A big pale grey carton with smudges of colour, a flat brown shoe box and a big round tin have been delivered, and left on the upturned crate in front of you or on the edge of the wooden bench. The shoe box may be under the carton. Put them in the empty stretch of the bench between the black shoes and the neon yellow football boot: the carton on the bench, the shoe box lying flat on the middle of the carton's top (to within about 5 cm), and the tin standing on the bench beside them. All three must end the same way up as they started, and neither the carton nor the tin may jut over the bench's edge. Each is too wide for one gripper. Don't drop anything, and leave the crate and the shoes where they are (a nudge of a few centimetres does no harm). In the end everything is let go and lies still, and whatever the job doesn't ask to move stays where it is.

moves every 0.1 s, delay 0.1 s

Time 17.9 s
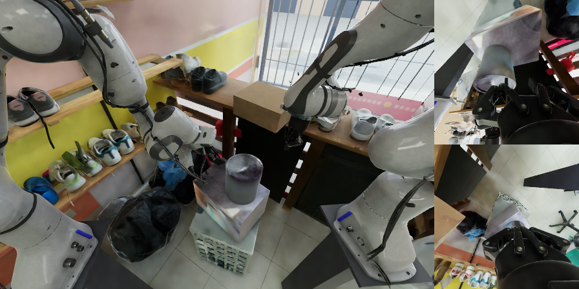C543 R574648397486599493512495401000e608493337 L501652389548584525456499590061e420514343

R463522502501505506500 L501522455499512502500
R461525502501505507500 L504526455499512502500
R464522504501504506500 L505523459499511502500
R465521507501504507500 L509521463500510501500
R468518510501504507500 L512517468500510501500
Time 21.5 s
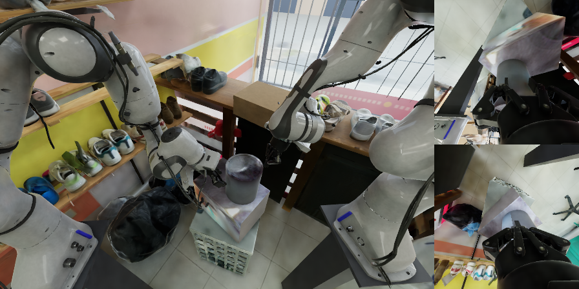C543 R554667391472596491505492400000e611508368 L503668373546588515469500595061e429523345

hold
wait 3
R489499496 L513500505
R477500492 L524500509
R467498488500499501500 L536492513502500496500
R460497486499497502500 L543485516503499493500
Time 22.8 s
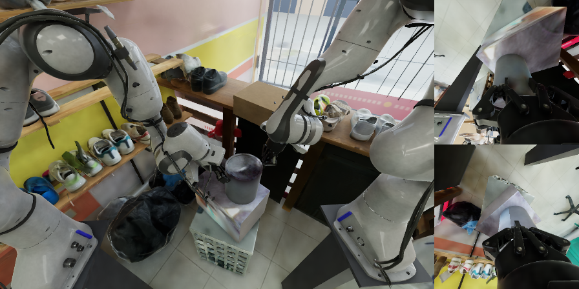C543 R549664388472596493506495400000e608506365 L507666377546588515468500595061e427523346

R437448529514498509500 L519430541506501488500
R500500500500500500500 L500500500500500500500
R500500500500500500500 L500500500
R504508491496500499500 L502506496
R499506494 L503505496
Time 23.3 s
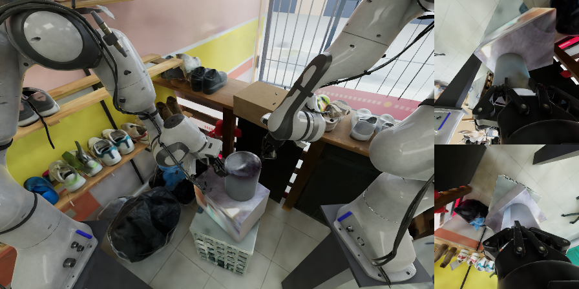C543 R548659393471596502505503400000e609503360 L505662381546588514468501595061e422520348

R496504497 L502504498
R496504497 L502504500
R496504497 L501504500
R496504498 L501503501
R496504497 L501502501
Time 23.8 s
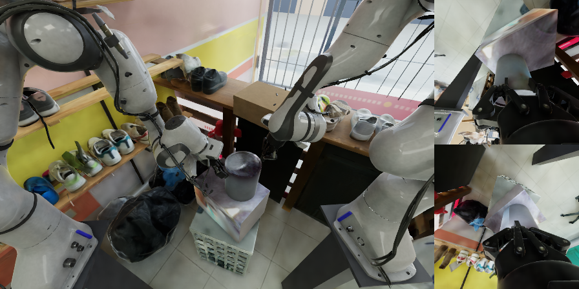C543 R549659392472596501505502400000e609503360 L506663380545588514468501595061e424520347

R496504498 L502501502
R495503499 L502500502
R495502501 L502500502
R495501501
R495500501
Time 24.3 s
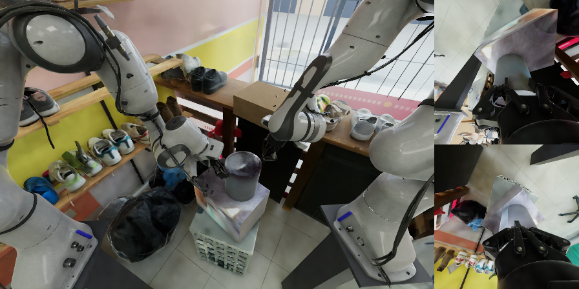C543 R549660391472596499505500400000e609504361 L506663380545588515468501595061e424521347

R496499501
R496499501
R496499501
R497499500
R497499500
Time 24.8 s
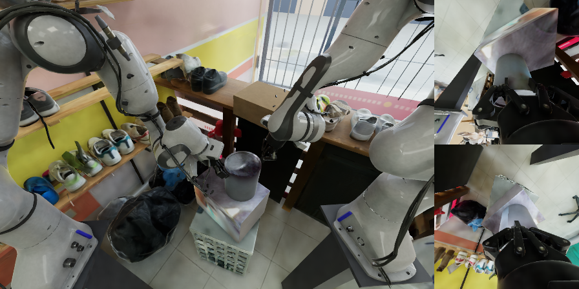C543 R548660392472596499505500400000e609504362 L506663380545588515468501595061e424521347

R497499500
R497499500
R498499500
R498499500
hold
R501505501500499502500 L497504497501500498500
R504510503 L495509495
R505512503500499503500 L494511493501501498500
R505515504500499504500 L495513493501501498500
R504515503500499504500 L498511495
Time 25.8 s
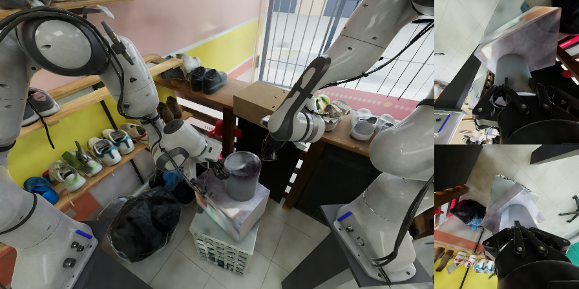C543 R548662392471596498506500400000e610505364 L506665380548587515468501595061e425523348

R504515503500499504500 L499510496502501499500
R504514503500499504500 L501508497
R504513503501499504500 L502508497502501499500
R504513503501499503500 L503508497502501498500
R504510503 L502507499
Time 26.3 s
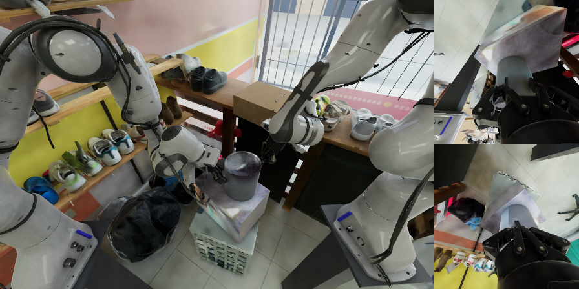C543 R548666392468595497507499400000e613510370 L505668378549586516469501595061e428526349

R504507502 L501505501
R504504502 L501503502
R505502502 L502501502
R505501502 L502500502
R505501502 L502500501
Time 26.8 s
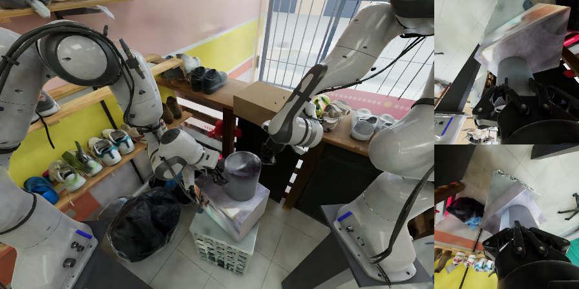C543 R548668393466594496507498400000e614513374 L506670377551585516469500595061e429528350

R505501501
R505500501
R505500500
R505499500
R505499499
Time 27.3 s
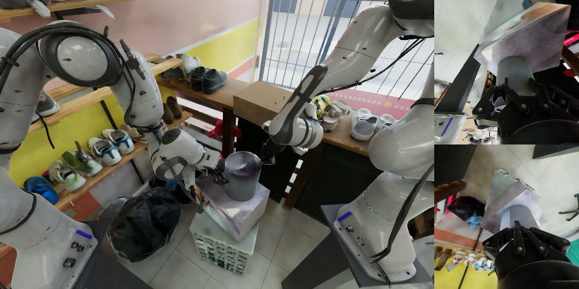C543 R548669393466594497508500400000e615514375 L506670378551585517469500595061e429528349

R504498499
R504498499
R503498499
R503498500
R502498500
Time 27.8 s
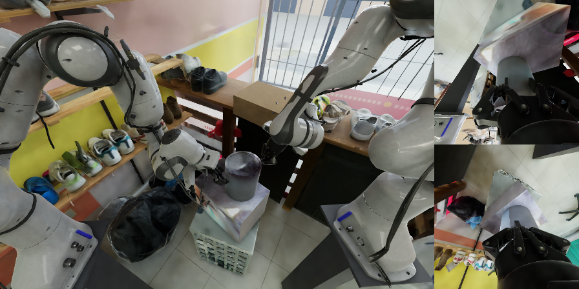C543 R549669393465594497507500400000e615514375 L506670378551585517469500595061e429528349

R502498501
R501498501
R501499501
hold
hold
hold
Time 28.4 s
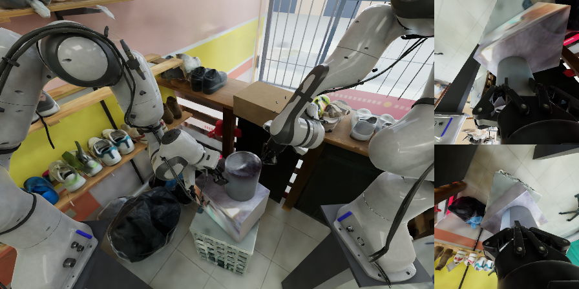C543 R549668393466594498507500400000e615513374 L506670378551585517469500595061e429528349

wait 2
R494498497 L506496505
R489496495500501501500 L512492509
R479494491500500502500 L521485512501500497500
R472493487499499503500 L527481513502500495500
R461485491501502504500 L528469518502502494500
R449476495504504506500 L530458526503505492500
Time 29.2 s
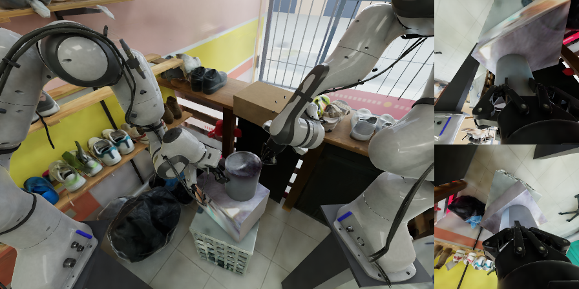C543 R548668393465594498508501400000e615513374 L507669379551584518469499595061e428528350

R434473511510507507500 L518457540503509493500
R421471527515510509500 L508457552503514493500
R405473544519510509500 L495460565503515492500
R500500500500500500500 L500500500500500500500
R500500500500500500500 L500500500500500500500
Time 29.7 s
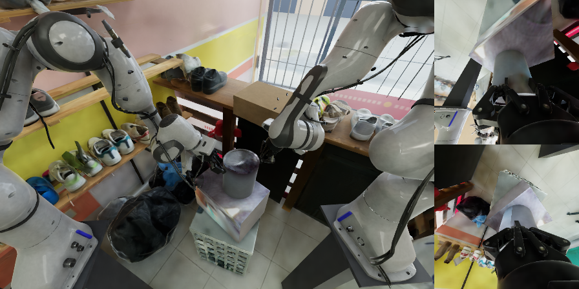C543 R546665395466594506504508400000e612512372 L504663390555583511480501598061e416527360

R505503494 L510507482
R505502497 L516503478
R503501500 L515497487
R502501500 L510495496
L507494500
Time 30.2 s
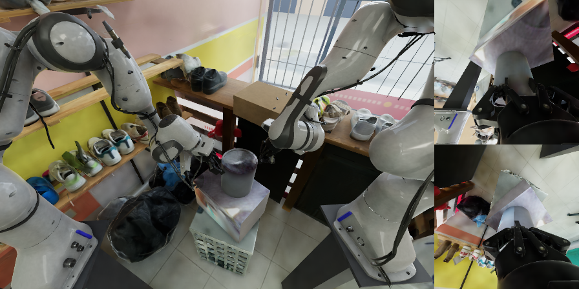C543 R546665394466594506505508400000e612512372 L503666388553584510480501598061e415527360

L508494500
L508494500
L507494500
L506495500
L504496500
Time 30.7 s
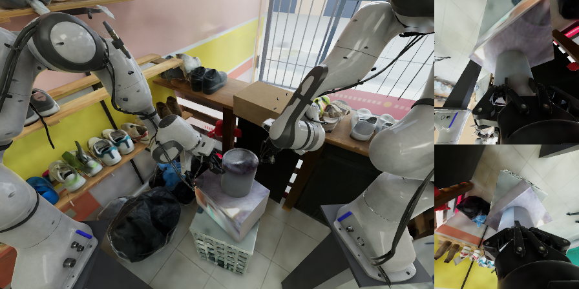C543 R547665394466594505504507400000e612512372 L504665388554583511480501598061e415527360

L503498499
L501498499
hold
hold
R499501502500502500500 L496502498499500502500
R499502504500504500500 L493505498
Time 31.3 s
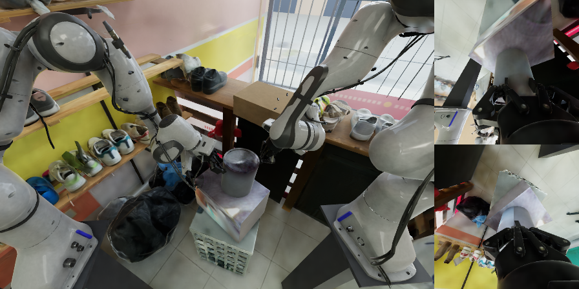C543 R547665394466594505504507400000e612512372 L505665388555583511480501598061e416527360

R499502505499505501500 L490507497499502503500
R498502504500504501500 L490507497499502503500
R497502505500504501500 L488508497499502504500
R497503506500505501500 L487509496499503504500
R497504507500505501500 L486510496499503504500
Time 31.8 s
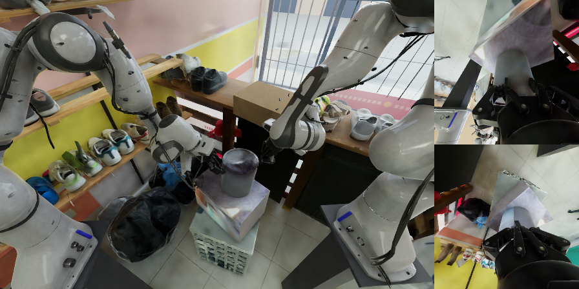C543 R547665394466594505500506400000e612512372 L504665387554584511479501598061e416527360

R497504507500506501500 L485510496500503505500
R496504506500505501500 L486509496500503504500
R495504505501504501500 L487508496500503504500
R495504504501503501500 L488508496500503504500
R495504504 L488507496500503504500
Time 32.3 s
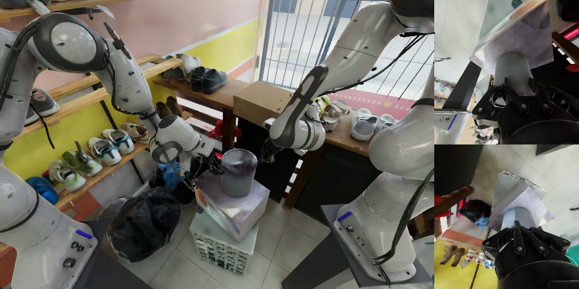C543 R548665395466594506496505400000e612512372 L503666387553584510480501598061e416527360

R495504504 L488507496500503504500
R495504503 L488507496500503503500
R496504501 L489506497500503503500
R497503501 L490505497500503503500
R500502501 L491504499
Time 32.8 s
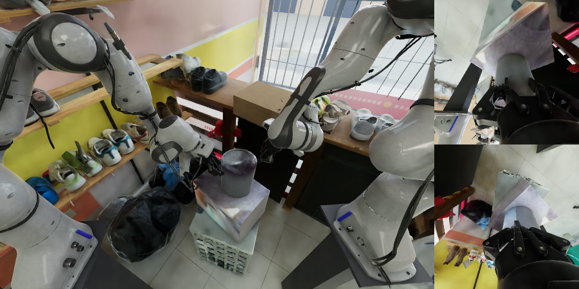C543 R547666396466594507493505400000e612513374 L502668386551585509481500598061e416527360

L493502501
R502500501 L494500502
L496499502
L498498502
L499498501
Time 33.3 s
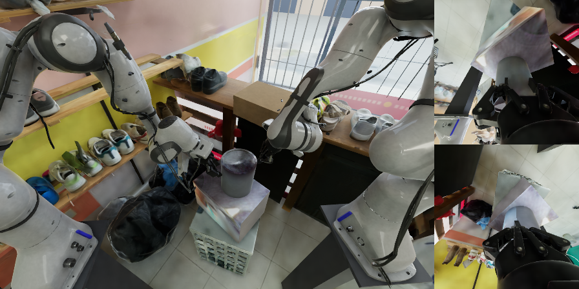C543 R547667396466594507494506400000e612514375 L500669386550586509483500599061e415527360

L501498500
L501498499
L502498498
L501499498
hold
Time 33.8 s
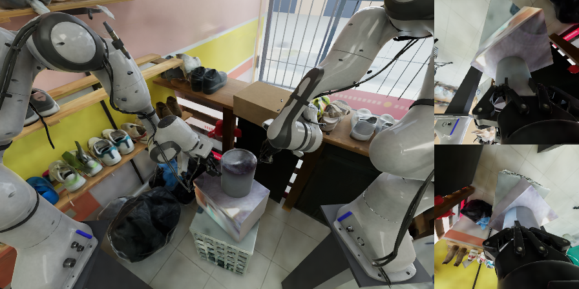C543 R547667396466594507494506400000e612514375 L500668387550586509483500599061e415527360

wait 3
R494499497 L508499501
R487498495 L516499502
R477496493499499502500 L526492505501500497500
R468493492499498503500 L533487508502499494500
R470485496501499504500 L530480509502498494500
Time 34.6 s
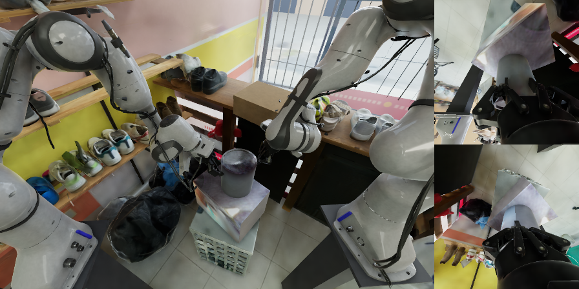C543 R545667395466594507495506400000e610514374 L502667386550586508484500599061e415527360

R469477497503498504500 L532470510502498492500
R466465503506498504500 L529459515502497492500
R462455509509497505500 L526450518502497491500
R456445521511497505500 L520442525502497491500
R451440528513496506500 L515438530502497490500
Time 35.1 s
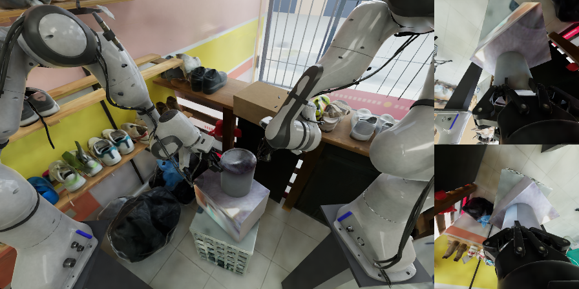C543 R544663397466593510497510401000e609512372 L502663389551586509482500598061e412525360

R446440534512496506500 L511436539503496490500
R444443535511495506500 L504439546502494490500
R456453539509495504500 L491454546500493494500
R466460543508496503500 L483463546499493495500
R471465547507495503500 L482467547499493494500
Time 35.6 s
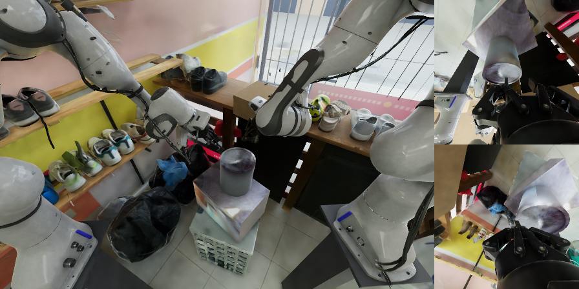C543 R527642413459587526501529404000e605503360 L501642403558581514479499598061e394518361

R472469549507495502500 L483468547499493494500
R472471550507494502500 L485470548499494493500
R471472551507494501500 L486471549499495493500
R471473551506493502500 L487472551500495492500
R470474552506493502500 L488473553500495491500
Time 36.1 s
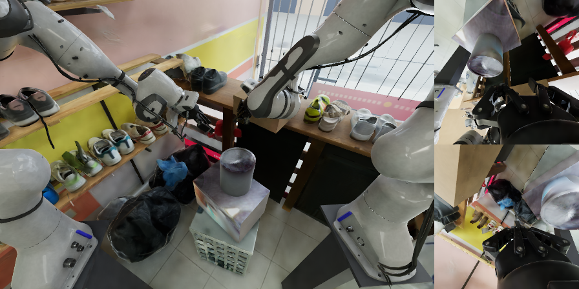C543 R518629432455582534504540408000e604503359 L491629419559579519471499596061e377517362

R471476554505493502500 L488474554500494491500
R471479556504493502500 L489474554500494491500
R470481557504493502500 L490473556500494491500
R470483559504493502500 L490473557500494491500
R471484561504493502500 L491474559500494490500
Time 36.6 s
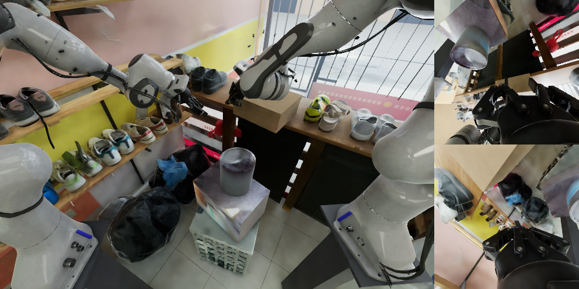C543 R509617451450578538509548413000e603505362 L482619437561575525465498594061e365521363

R472485562504492503500 L491475560500494490500
R474486564503492503500 L493477562500494489500
R477487566503493503500 L495478563500494489500
R482489569503493503500 L499480565500494489500
R486490571504494503500 L501482567500494489500
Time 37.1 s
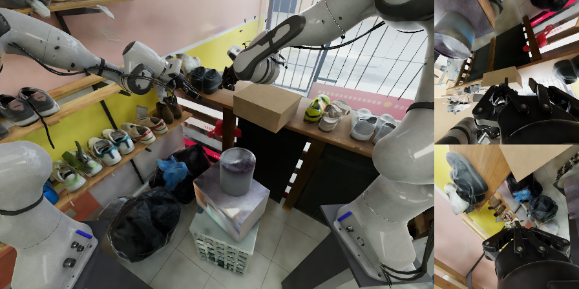C543 R501607472445573539514554417000e603513371 L476609457564570531458497591061e359526365

R492493573504494503500 L506485569501494489500
R496495574504494503500 L511489571501494489500
R503498574504494503500 L519495572501494490500
R508499573504495504500 L524500573501494490500
R514503572505495504500 L529506573502494490500
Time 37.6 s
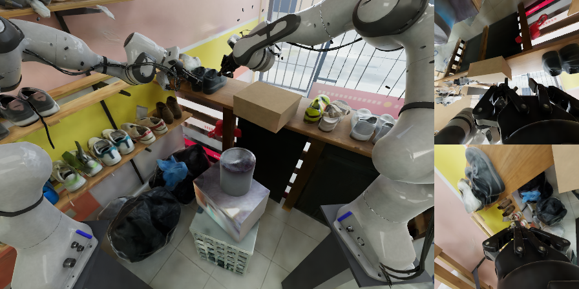C543 R501601496440569541517560422000e603525382 L476601478567564538453498588061e360536371

R518505571505496504500 L532511573502494491500
R522509567505496504500 L533517570502494491500
R525512564505497504500 L533521568502494492500
R526516558505498504500 L532526562502494492500
R528519554505498504500 L530530558502494493500
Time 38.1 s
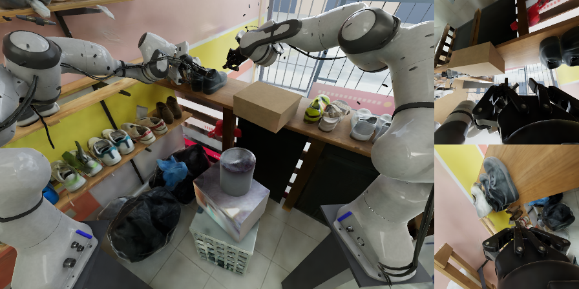C543 R509601518437564543518567428000e605540391 L486599498570557543449498586061e374550379

R525524544504499504500 L526535547502495494500
R522528535504499503500 L522540538501495494500
R516533523502499502500 L514544525500496495500
R511535513 L508546516499497496500
R510535509 L502547510498497498500
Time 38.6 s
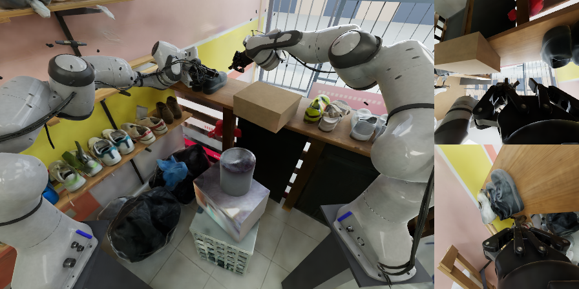C543 R516608530434560546517571432000e606553396 L495606509572552546447499585061e389565382

R512534507499500499500 L498546507498498499500
R521526512500502498500 L494541506498498500500
R529520517501504498500 L491536505497498501500
R526513516502504498500 L493529505497498500500
R520510512502503498500 L495523504498498500500
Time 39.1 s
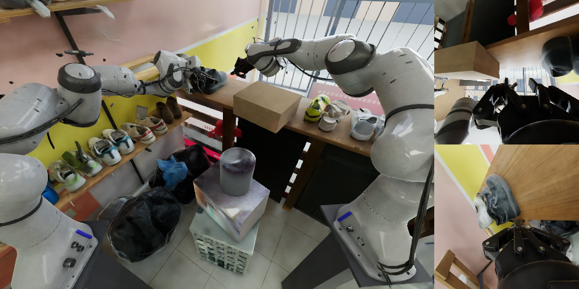C543 R521616532435560547516571432000e606559397 L493616510572553546447499585061e391571382

R512509507 L497520503
R507509505 L498519503
R506509504 L499519502
R506509504 L499519502
R506508504 L499518502
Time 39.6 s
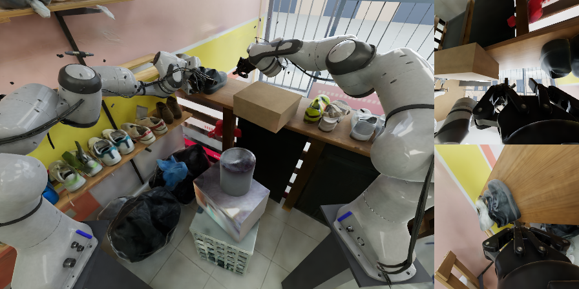C543 R523617534436560548516572432000e607560397 L492618511572553545447500585061e391572382

R505506503 L501512503
R503503502 L502505503
L503500503
L502497502
L500497501
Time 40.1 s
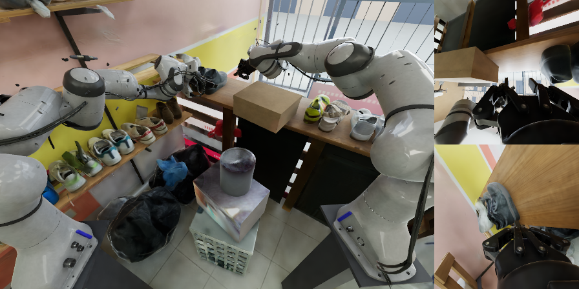C543 R525619535437560549517572433000e607561398 L492622511571554545446501584061e393574382

L498499501
hold
hold
hold
hold
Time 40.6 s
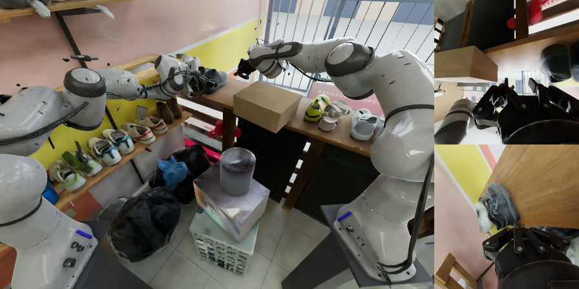C543 R525619535437560549516572432000e607561397 L492622512571553546445500584061e393574382

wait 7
R499495488498499500500 L501504489500501501500
R497490476496499499500 L502509480500502501500
R496486462494499499500 L502513471499503502500
R498484452493499498500 L501515464499504503500
R502485445492499497500 L499514461499505503500
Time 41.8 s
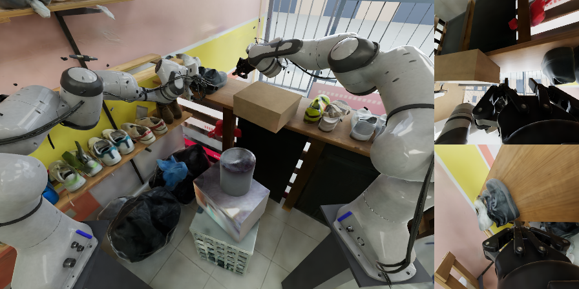C543 R522616531437561547516570431000e609556397 L494625507572552546446500584061e390573382

R506490453494499497500 L498508468499504503500
R509493451494500497500 L497508467499504504500
R510494448494501498500 L498508465499503504500
R509494443494502498500 L499510461499504504500
R508495452495501498500 L499506468499503504500
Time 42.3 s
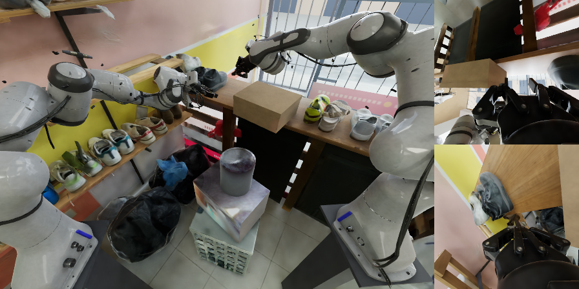C543 R521611517438565543518566427000e614541392 L494631497573554542451499587061e382570383

R510495449495502497500 L497507467499503504500
R512496448496503497500 L497507466499503504500
R512495443496504497500 L497508462499503504500
R512497452496503498500 L497505469499502504500
R514498451496503497500 L497505468499502504500
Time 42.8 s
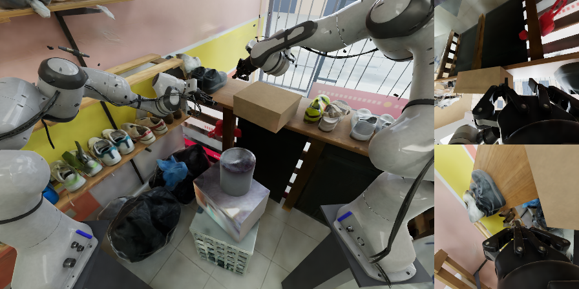C543 R521609502440569542517562423000e617528386 L494637485574555539454499589061e377566382

R516498449497504497500 L497505466499503504500
R517499445497505497500 L498506462499504505500
R514499454498504497500 L498503469499503504500
R516501453498504497500 L497503468499503504500
R518502452498505497500 L497503467499503504500
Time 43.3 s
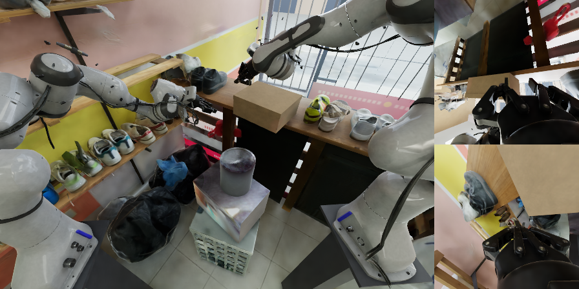C543 R523609488443571542516559421000e618518379 L493641475573558536457498590061e374562382

R520503448498506497500 L497505463499503504500
R517502457498505497500 L498502470499502504500
R518504456498505497500 L498502468499502504500
R520505454498505497500 L498503467499503504500
R521507450498506497500 L499504463499504505500
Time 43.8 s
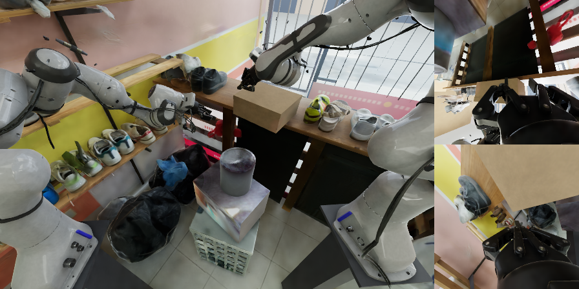C543 R526611472448574542513556418000e618509370 L492646464573560533460498592061e372558381

R519506460499505497500 L499501470499503504500
R520507459499505497500 L499501469499503504500
R520509458499505497500 L499502468499503504500
R522511454498505497500 L500504463499503505500
R519509463499504497500 L501501471500503504500
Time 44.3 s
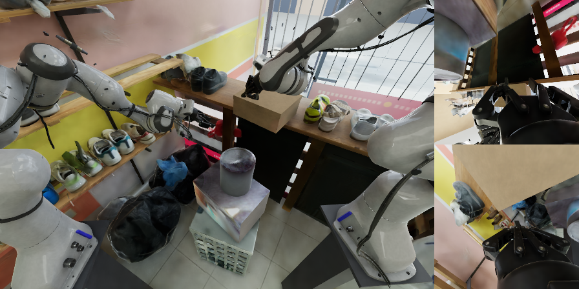C543 R531615458451576543510554416000e617504363 L490651452572563529464498593061e372554380

R519511463499504497500 L502501470500503504500
R520513463498505497500 L504501468500503505500
R521516458498505497500 L504503464499503505500
R518512467499504498500 L505500471499503504500
R518513467499504498500 L506500470499503504500
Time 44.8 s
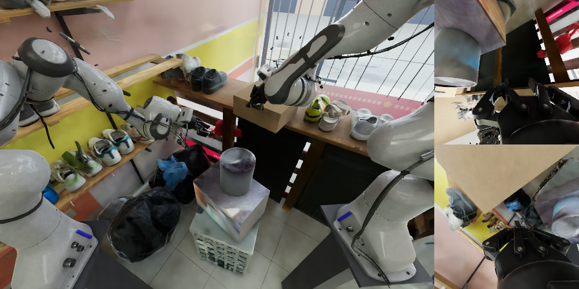C543 R536621444455579542507550414000e617501358 L489656441571566526467498594061e373550379

R519516466498504498500 L505501469499503505500
R520520462497504498500 L505504465499503505500
R516515470498503498500 L506500472500502504500
R516517470498503498500 L507500471500502504500
R515519470497502498500 L507501469499502505500
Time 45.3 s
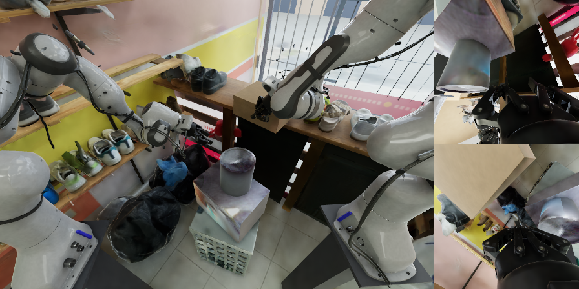C543 R541628432457581540505546411000e617500356 L489660430569569523470498596061e377546379

R516524466496502499500 L507503465499502505500
R512519473497502499500 L507500472499502505500
R511522473497501500500 L508500471499502505500
R510526473496500500500 L509501470499502505500
R510532470494500500500 L509503465498502505500
